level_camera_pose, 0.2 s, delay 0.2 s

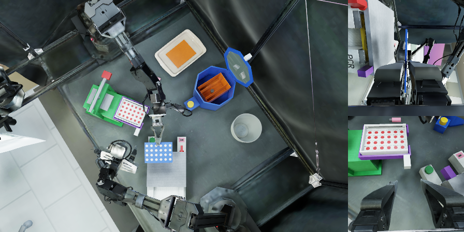R -167 1164 60, 32 64 70, 92 -2 -40, 43. L -48 1092 69, 11 19 -98, 3 -98 -18, 4. Camera 1283, 1 99 16, 100 -1 0
R458791265532564570592498460043 L488773267511519402503402482004

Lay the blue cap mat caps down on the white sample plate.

R457789265531564571592501460041 L488763270512515402556417495000
